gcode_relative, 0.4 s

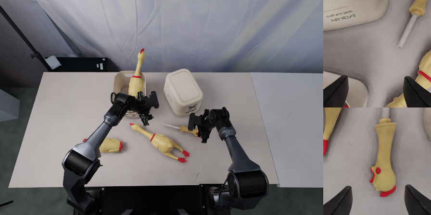R 313 -246 131, 5 9 -99, 98 -20 3, 61. L 397 11 181, 19 -37 -91, -97 -20 -12, 65. Camera 76 -26 974, 39 -3 -92, -2 -100 2

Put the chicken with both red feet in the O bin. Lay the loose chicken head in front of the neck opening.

T1 G91 G1 X0.0 Y0.0 Z0.0 A0.0 B0.0 C0.0 S59.8
T2 G91 G1 X-79.4 Y-6.4 Z-39.5 A20.9 B0.0 C-25.3 S65.8
